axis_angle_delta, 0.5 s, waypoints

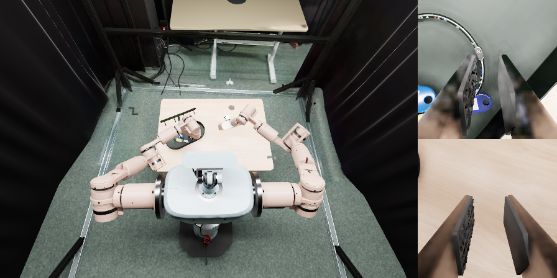R 568 -132 115, 45 16 -88, 35 -94 0, 24. L 529 105 22, 15 -1 -99, -44 -89 -6, 16. Camera -191 16 1357, 47 -2 -88, -2 -100 2

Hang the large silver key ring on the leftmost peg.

right position: 0.0 0.0 0.0; rotation: 0.45 -0.15 0.88 0.2; gripper: 2.4
left position: -0.4 0.7 0.5; rotation: 0.11 0.70 -0.71 7.6; gripper: 1.7
